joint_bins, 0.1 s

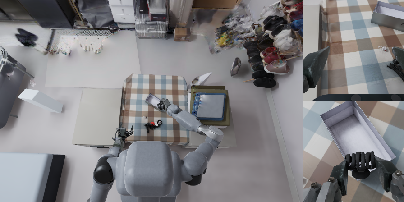R joints -19 51 -45 83 68 -34 15, 541 -88 132, 44 31 -84, 56 -83 -1, 41. L joints 111 -73 -27 -124 -9 13 -1, 311 201 230, 82 -15 -55, -17 -99 1, 88. Camera 63 1 1528, 34 0 -94, 3 -100 1

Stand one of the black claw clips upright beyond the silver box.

131 131 129 121 128 128 125 89 128 128 128 128 128 128 128 255
